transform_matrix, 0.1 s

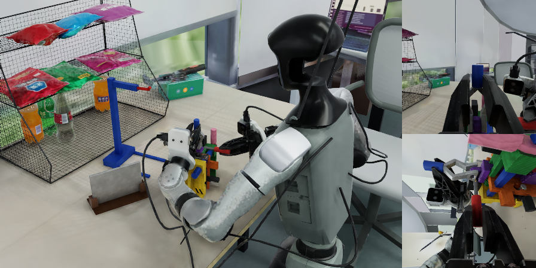R 214 -15 127, 67 73 -14, 3 -21 -98, 13. L 283 12 186, 21 -89 41, -97 -23 0, 14. Camera -261 819 710, 48 -73 -49, -84 -55 0
right matrix: 0.746 0.034 0.665 0.214 -0.645 -0.213 0.734 -0.015 0.167 -0.977 -0.137 0.127; gripper: 0.013
left matrix: -0.090 -0.974 0.207 0.283 0.404 -0.226 -0.887 0.012 0.910 0.004 0.414 0.186; gripper: 0.014

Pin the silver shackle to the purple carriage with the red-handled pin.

right matrix: 0.745 0.034 0.666 0.214 -0.646 -0.211 0.733 -0.016 0.166 -0.977 -0.136 0.127; gripper: 0.000
left matrix: -0.091 -0.974 0.206 0.282 0.397 -0.225 -0.890 0.011 0.913 0.001 0.407 0.183; gripper: 0.000
